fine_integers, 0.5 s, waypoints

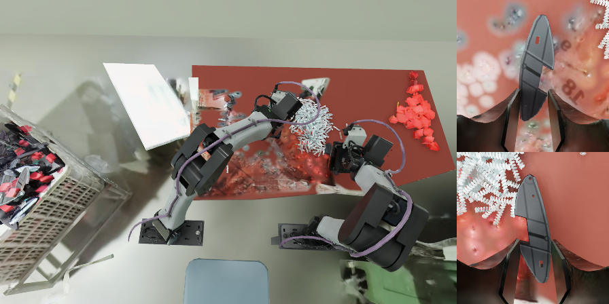R 267 -335 24, 62 5 -78, 1 -100 -5, 36. L 372 -91 50, 54 -10 -83, -23 -97 -4, 33. Camera -40 32 854, 37 2 -93, 4 -100 -1
26659,-33527,2356,-29158,151,-10227,3615,37169,-9081,4991,29561,-3624,8951,3305

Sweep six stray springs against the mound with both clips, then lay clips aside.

25646,-40995,8495,-28933,-1270,-11051,0,35204,-1866,7756,29676,14,10460,0
